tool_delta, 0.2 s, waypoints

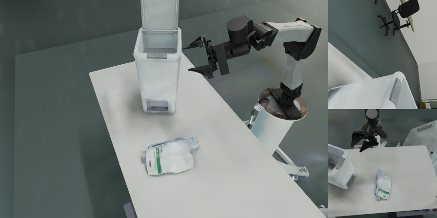R 85 474 682, -94 34 3, -30 -87 39, 74. Camera 842, 0 73 68, 100 0 0

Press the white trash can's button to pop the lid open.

R504503490497500504500
